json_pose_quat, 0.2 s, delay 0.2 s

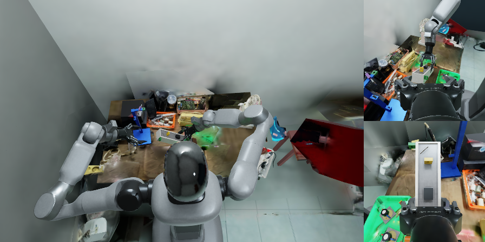R 435 29 144, -11 72 -68, 99 5 -11, 65. L 367 214 389, 26 -71 -65, -94 -34 1, 92. Camera -193 9 1502, 49 -1 -87, -6 -100 -2
{"right": {"position": [0.435, 0.029, 0.144], "rotation": [0.322, -0.647, -0.649, -0.237], "gripper": 0.065}, "left": {"position": [0.367, 0.214, 0.389], "rotation": [0.242, 0.745, -0.520, 0.340], "gripper": 0.092}}

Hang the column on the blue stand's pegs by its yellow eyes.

{"right": {"position": [0.421, 0.073, 0.186], "rotation": [0.430, -0.559, -0.637, -0.311], "gripper": 0.024}, "left": {"rotation": [0.241, 0.745, -0.520, 0.340]}}
